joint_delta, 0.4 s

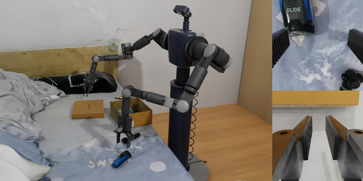R joints -48 46 60 -61 59 71 -81, 665 -539 83, 36 12 -93, 92 -21 33, 18. L joints -124 -80 126 -79 -24 98 -66, 590 361 74, 8 1 -100, 54 -84 4, 73. Camera 982 1679 926, -32 -88 -34, -94 34 0

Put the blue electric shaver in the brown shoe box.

R509506504534508492456501 L480508466586517469529502
